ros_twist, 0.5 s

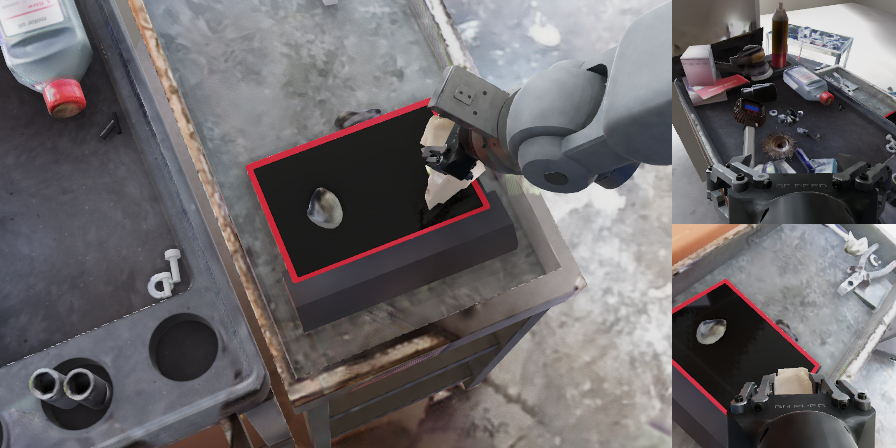R 470 -157 -66, 43 18 -88, 77 -58 26, 39. L 291 455 174, 73 -33 -59, -38 -92 5, 102. Camera 79 25 865, 31 -6 -95, -18 -98 0

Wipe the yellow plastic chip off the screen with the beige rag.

right_twist: {linear: {x: 0.020, y: 0.004, z: -0.004}, angular: {x: 0.00, y: 0.00, z: 0.00}}
right_gripper: {position: 0.000}
left_twist: {linear: {x: 0.000, y: 0.000, z: 0.000}, angular: {x: 0.00, y: 0.00, z: 0.00}}
left_gripper: {position: 0.102}
